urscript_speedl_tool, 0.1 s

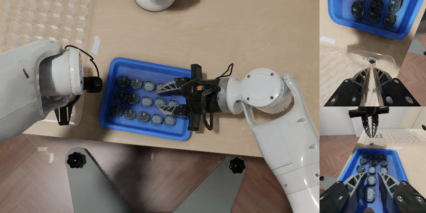R 21 828 166, -82 57 5, 6 0 100, 33. L -199 818 176, -13 99 5, 8 6 -99, 6. Camera 869, 2 98 18, 100 -2 0

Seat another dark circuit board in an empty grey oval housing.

speedl(in_tool([0.000, 0.000, 0.000, 0.00, 0.00, 0.00]), a=5) # right
rq_move(159) # right
speedl(in_tool([0.012, -0.006, -0.002, 0.00, 0.00, 0.00]), a=5) # left
rq_move(238) # left
